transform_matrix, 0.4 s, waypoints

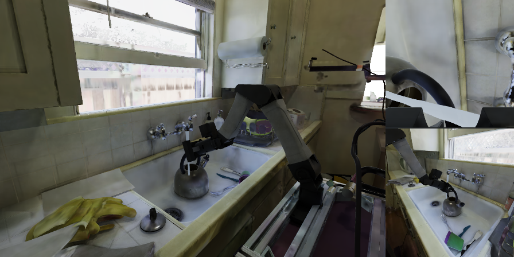R 541 -59 49, 89 3 -46, 46 -9 89, 21. Camera -77 617 408, 65 -72 -25, -74 -67 0
matrix: 0.015 0.457 0.889 0.541 0.996 -0.085 0.027 -0.059 0.088 0.885 -0.457 0.049; gripper: 0.021

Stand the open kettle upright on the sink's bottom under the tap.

matrix: 0.024 0.466 0.884 0.540 0.995 -0.093 0.022 -0.060 0.092 0.880 -0.466 0.046; gripper: 0.054
